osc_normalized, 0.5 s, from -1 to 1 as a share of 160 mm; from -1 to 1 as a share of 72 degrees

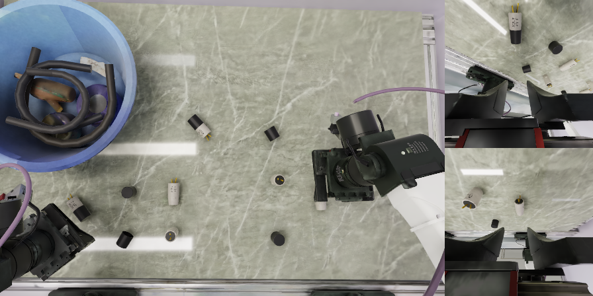R 268 -222 99, -12 0 -99, 2 -100 0, 56. L 162 303 117, 6 0 -100, 66 -75 4, 48. Camera 307 29 701, 10 -3 -99, 2 -100 3

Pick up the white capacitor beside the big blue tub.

[0.005, -0.004, 0.001, 0.000, 0.000, 0.000, -0.31, 0.049, 0.268, -0.237, -0.013, -0.026, 0.086, -0.11]
